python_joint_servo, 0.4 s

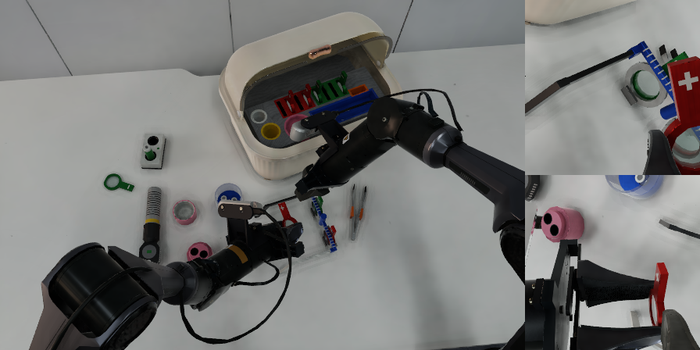R joints 22 107 -76 31 57 -25, 326 -71 162, -5 50 -86, 50 -73 -46, 24. L joints -48 117 -38 8 -46 -45, 282 -34 92, 51 -70 -50, -38 -70 61, 38. Camera 9 43 896, 43 -5 -90, -11 -99 0
right.servo_j([0.380, 1.868, -1.322, 0.550, 0.999, -0.442])
right.gripper.move(0.024)
left.servo_j([-0.835, 2.036, -0.660, 0.134, -0.798, -0.786])
left.gripper.move(0.038)

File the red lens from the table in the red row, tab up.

right.servo_j([0.380, 1.871, -1.322, 0.556, 1.000, -0.448])
right.gripper.move(0.023)
left.servo_j([-0.840, 2.050, -0.668, 0.151, -0.832, -0.776])
left.gripper.move(0.033)
